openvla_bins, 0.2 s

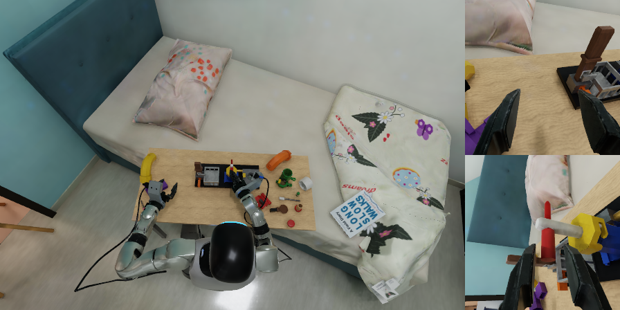R 0 82 1096, -42 -69 59, 36 47 80, 29. L -270 120 1072, 29 -70 66, 96 24 -17, 60. Camera 1226, 2 -48 -87

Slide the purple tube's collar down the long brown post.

138 140 118 131 130 128 110 113 145 137 110 93 84 193
